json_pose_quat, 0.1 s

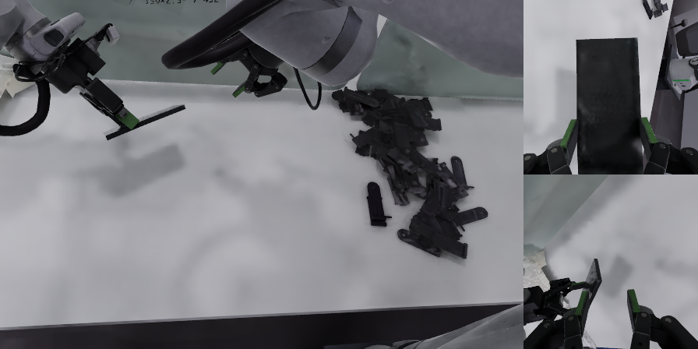R 507 -33 238, 24 44 -87, -49 -72 -49, 50. L 486 154 129, -36 -70 -62, -59 -34 73, 74. Camera -3 20 742, 51 -16 -84, -8 -99 14
{"right": {"position": [0.507, -0.033, 0.238], "rotation": [0.251, -0.925, 0.280, -0.052], "gripper": 0.050}, "left": {"position": [0.486, 0.154, 0.129], "rotation": [0.438, 0.819, -0.369, -0.022], "gripper": 0.074}}

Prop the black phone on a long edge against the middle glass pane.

{"right": {"position": [0.534, 0.008, 0.220], "rotation": [0.282, -0.905, 0.317, -0.032]}, "left": {"position": [0.512, 0.120, 0.148], "rotation": [0.462, 0.851, -0.247, -0.032], "gripper": 0.035}}
